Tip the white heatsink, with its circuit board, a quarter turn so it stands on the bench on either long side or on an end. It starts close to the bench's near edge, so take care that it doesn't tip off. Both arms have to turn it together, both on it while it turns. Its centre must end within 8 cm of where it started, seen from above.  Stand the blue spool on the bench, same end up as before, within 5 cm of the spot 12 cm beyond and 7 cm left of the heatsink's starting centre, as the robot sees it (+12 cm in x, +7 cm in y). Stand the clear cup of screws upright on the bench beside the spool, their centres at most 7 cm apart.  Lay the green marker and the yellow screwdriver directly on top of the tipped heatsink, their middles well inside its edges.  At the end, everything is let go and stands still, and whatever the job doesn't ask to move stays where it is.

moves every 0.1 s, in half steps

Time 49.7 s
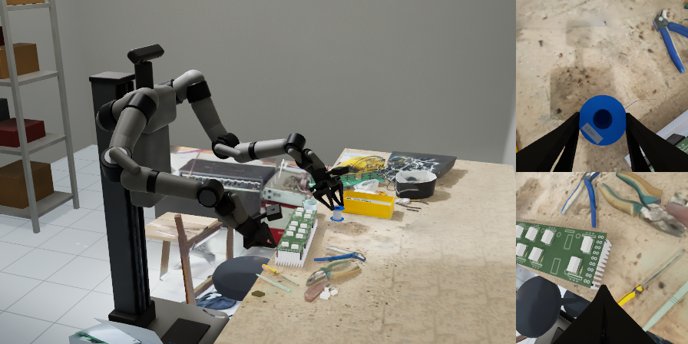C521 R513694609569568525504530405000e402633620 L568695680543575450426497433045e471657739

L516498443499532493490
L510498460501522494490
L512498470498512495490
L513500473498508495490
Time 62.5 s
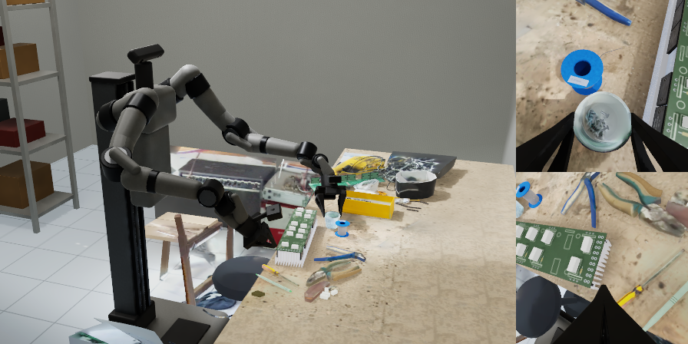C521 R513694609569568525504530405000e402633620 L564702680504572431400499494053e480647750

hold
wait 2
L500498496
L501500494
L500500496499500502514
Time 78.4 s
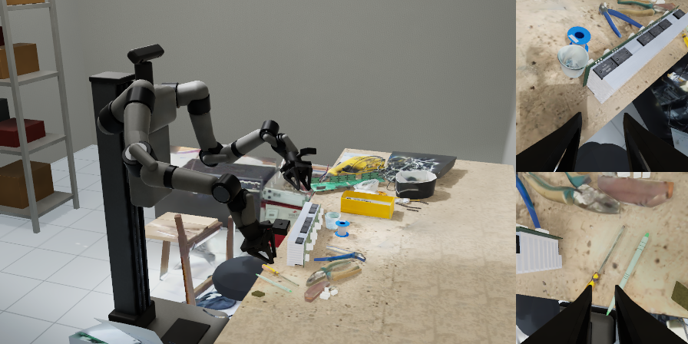C521 R511697594551586509469528409023e417631624 L541686700527563427415479451044e456675770

R478504485499508506500 L490494502505514494508
R485502491498506504500e494512499 L494494499503510495500
R487502494e494512499 L492492503503512493500
R486506493500502504500 L489490504506516492500
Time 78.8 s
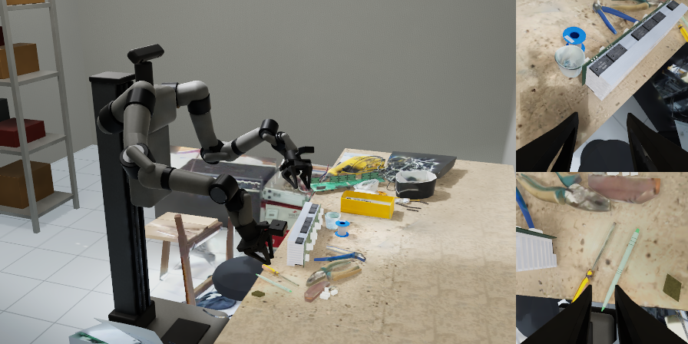C521 R509696593551586507465527410023e415633624 L540685701525563427412483456048e457674773

R483508490499504506500 L489488506507516490500
R487502490 L489488504506514492500
R490502493 L490494502505512494500
R491504496 L490494502504510495500
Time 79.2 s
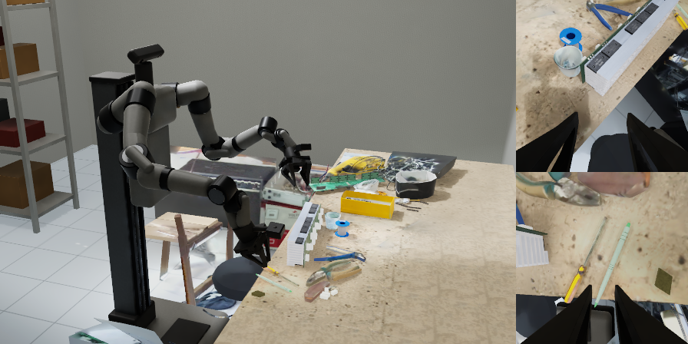C521 R506698591548587505463526411023e415633623 L539682703523565428408490462048e458672779

R495502497 L488494501503510495500
R496500498 L491492500503510495500
L492494503503510495500e505486522
L492494503504508495500
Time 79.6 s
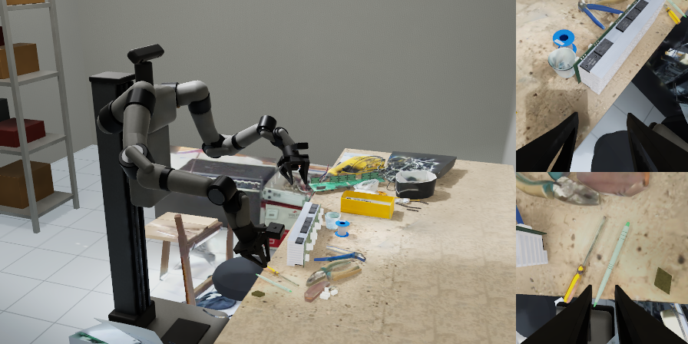C521 R506698591548587505463525411023e414633623 L537681703520565427406493468048e458670782

L497492507505506494500
L496492505504508495500
L496496503504508497500
L496494503502506496500
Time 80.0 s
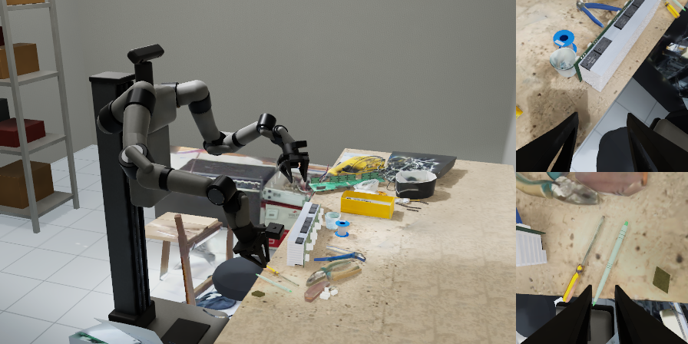C521 R506698590548588505463525411023e414633623 L537680704520567428404496471048e459668784

L494492504502506496500
L491492505502506496500
L493496506502506496500
L496498505
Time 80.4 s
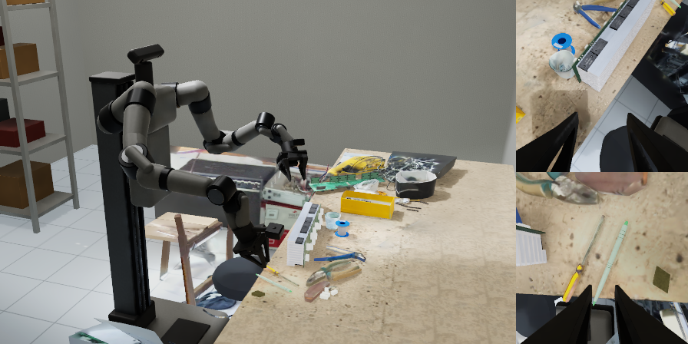C521 R506698590548588505463525411023e414633623 L535678704519567428404499473048e459668786

hold
hold
hold
R504504502496504500500
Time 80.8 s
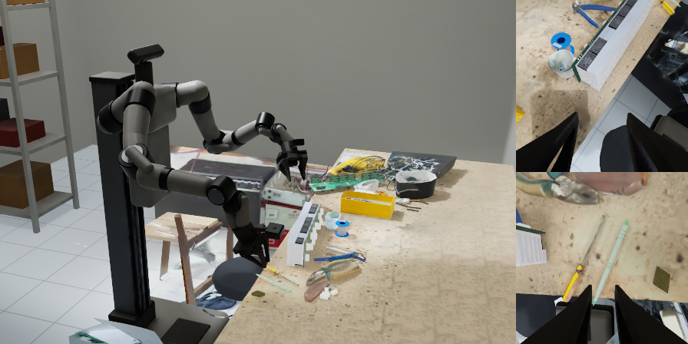C521 R506698590548588504463525411023e414633623 L535679705519567428403499474048e458668786

R506506501491506500500
R512516503485512499500
R515522501478516499500
R515520509486510498500
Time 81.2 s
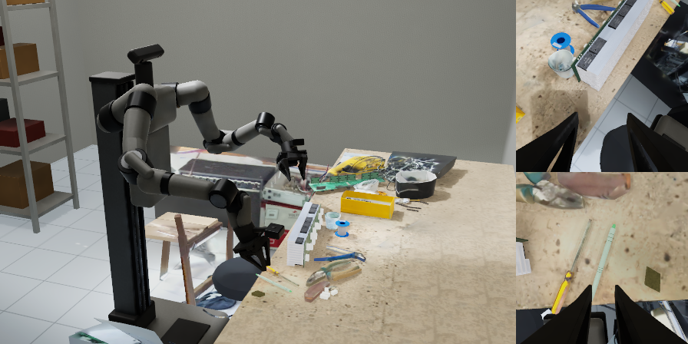C521 R506700589546588491456514412023e413637624 L535679705518567428403499474048e458668786

R511520510487506499500
R511516501486508498500
R512518499488506497500
R508514506492506498500
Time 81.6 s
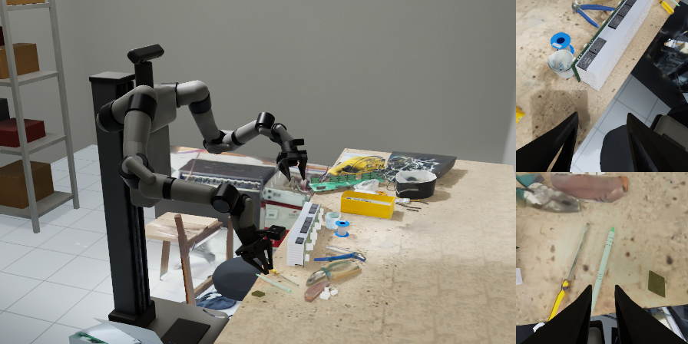C521 R508703589547586482452508413023e413641625 L535679705518567428403499474048e458668786

R506512505491508500500e537372493
R505508503489508499500e539366492
R498490477486512498500e534388498
R499466440483514494500e521428503
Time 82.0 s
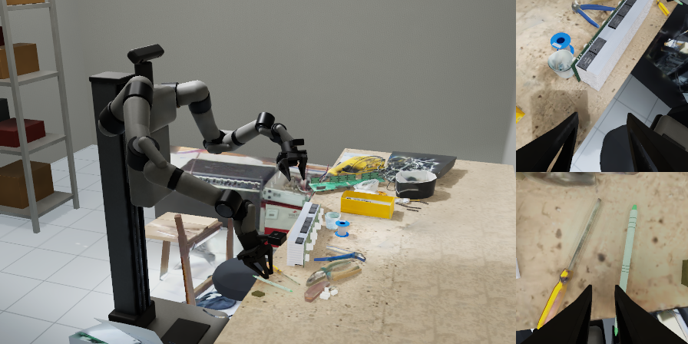C521 R508709593545587478450504414023e419627626 L535679705518567428403499474048e458668786

R506472459487508494500
R512496497495502497500
R506516511497502501500
R508512506
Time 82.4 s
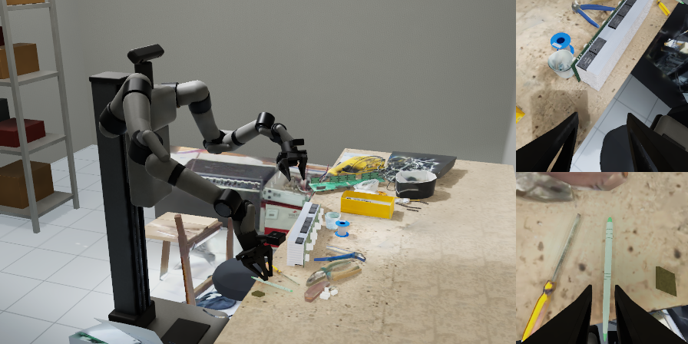C521 R508709590544586473447501415023e421623626 L535679705518567428403499474048e458668786

R512498497495502496500
R511494496495502496500
R508500497e515486509
R504506500
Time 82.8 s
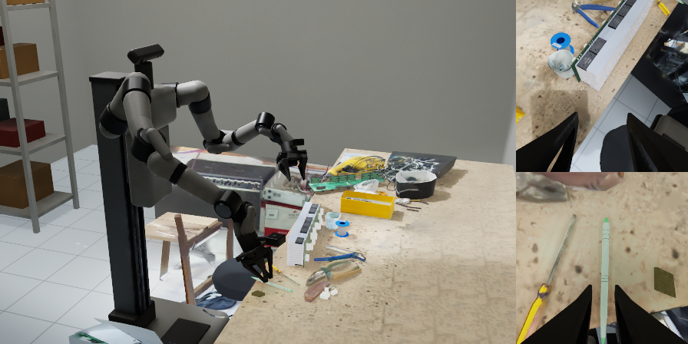C521 R508710589544585471446499416023e423622628 L535679705518567428403499474048e458668786

R511502501
R512502503
R508504502
R506504501e516490512
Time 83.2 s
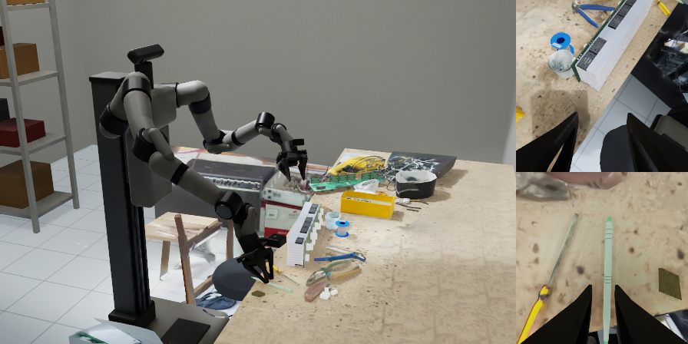C521 R508711590544585471446499416023e424622628 L535679705518567428403499474048e458668786

R507506499e518488513
R511498501499500497477
R510498502499500497476
R508498502499500497490
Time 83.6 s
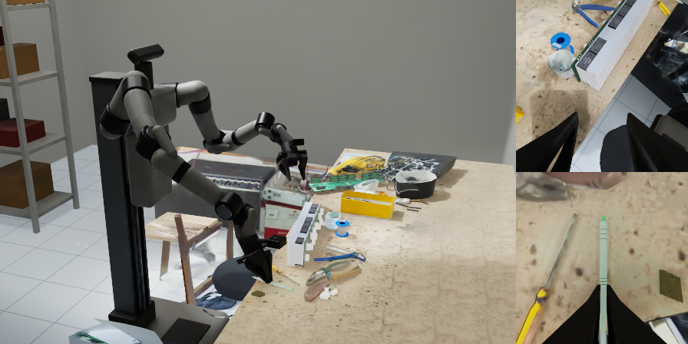C521 R509712590545585471446499416006e426621630 L535679705518567428403499474048e458668786

R506496501499500497494
R506496501499500497494
R504498500499500497494
hold
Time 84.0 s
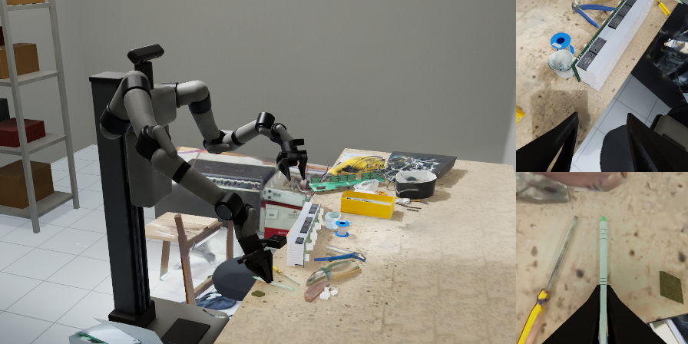C521 R509711590545584470446499416006e426621630 L535679705518567428403499474048e458668786

hold
hold
hold
R501492503
R503484504
